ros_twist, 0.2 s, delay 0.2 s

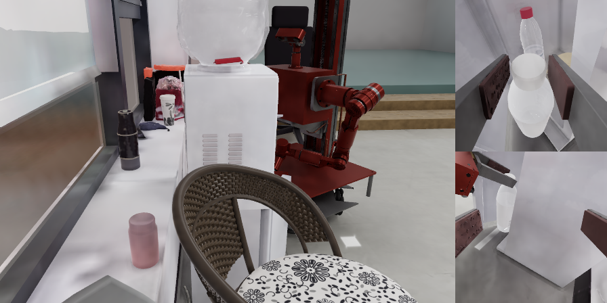R 373 -24 320, 17 93 -33, 96 -8 27, 90. L 343 184 272, 80 47 -37, 44 -88 -17, 34. Camera 1178 1181 969, -53 -78 -34, -83 56 0

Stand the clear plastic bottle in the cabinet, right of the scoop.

right_twist: {linear: {x: 0.000, y: 0.000, z: 0.000}, angular: {x: 0.00, y: 0.00, z: 0.00}}
right_gripper: {position: 0.089}
left_twist: {linear: {x: 0.050, y: 0.041, z: 0.001}, angular: {x: -0.23, y: -0.03, z: 0.44}}
left_gripper: {position: 0.010}
